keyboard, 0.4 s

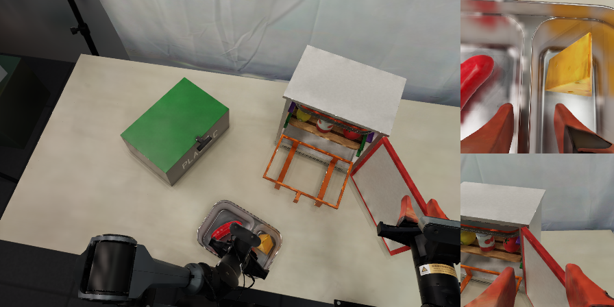R 362 614 181, 19 30 94, 98 -3 -19, 40. L 39 921 150, 30 84 45, 85 -3 -52, 31. Camera 970, 0 90 43, 100 0 0

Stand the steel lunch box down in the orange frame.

L> d2 f4 w2
